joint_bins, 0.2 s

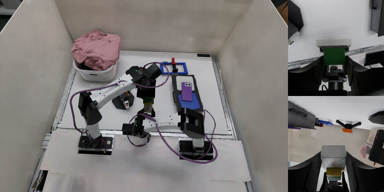R joints 85 110 75 -66 49 -88, 178 -5 128, 75 -19 -64, 10 98 -16, 50. L joints -52 103 102 -71 -6 -47, 228 4 209, 29 -19 -94, -9 -98 17, 48. Camera -200 26 988, 49 0 -87, 4 -100 2

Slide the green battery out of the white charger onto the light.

128 128 128 128 128 128 98 128 128 128 128 128 129 64
